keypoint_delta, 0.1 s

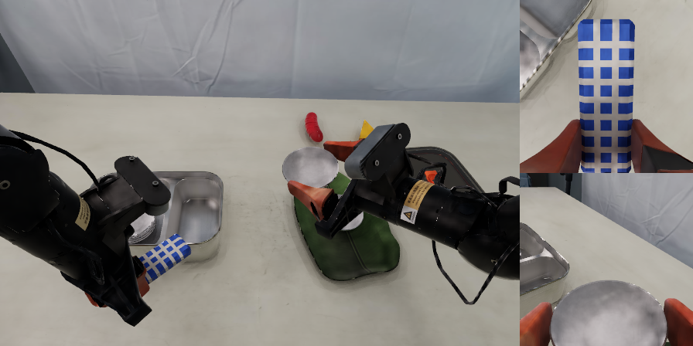R 83 333 346, -70 25 67, 65 -18 74, 77. L -143 373 201, 16 97 16, 68 1 -73, 33. Camera 485, 1 70 71, 100 -2 0

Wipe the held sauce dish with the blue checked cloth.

R557520504513516505504542485 L492537477492499512509500493
